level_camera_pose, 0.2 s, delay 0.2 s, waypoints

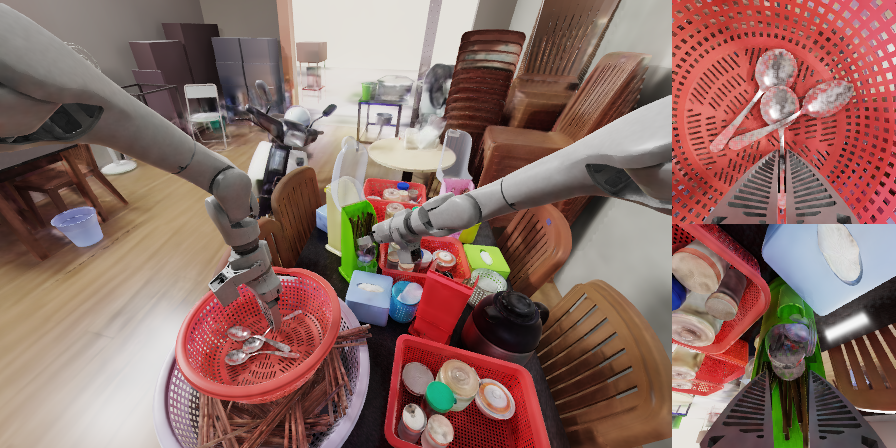R 106 556 691, -39 68 62, -84 0 -53, 49. L -152 614 412, 15 98 -10, -67 18 72, 7. Base. Camera 746, 0 58 81, 100 -1 0
R526639423461568562416500447049 L462653353515598490433518572007 B500500500

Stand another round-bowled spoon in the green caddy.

R526639423460568562416500446055 L464650355528596502436517575000
